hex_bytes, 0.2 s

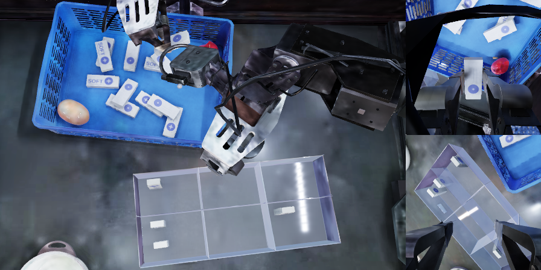R 55 546 109, -22 94 -26, 57 34 75, 48. L -35 587 305, 40 89 -24, -11 30 95, 20. Camera 729, 4 97 24, 100 -4 0

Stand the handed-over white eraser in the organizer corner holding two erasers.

865A5D65695F844B393AD64270288E959660782FFF
